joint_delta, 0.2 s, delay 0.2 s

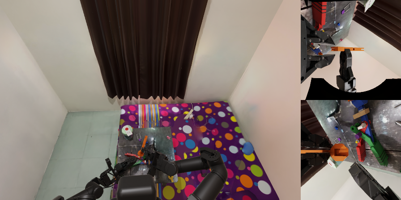R joints -92 -49 130 -129 52 33 30, 446 -15 164, 61 49 -62, -7 82 57, 13. L joints -3 54 -54 -107 71 -18 -18, 381 47 141, 61 -79 -2, -61 -48 62, 29. Camera -40 -46 1335, 65 -2 -76, 0 -100 2

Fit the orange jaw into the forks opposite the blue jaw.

R500500499500500500499487 L471461498523494527512501
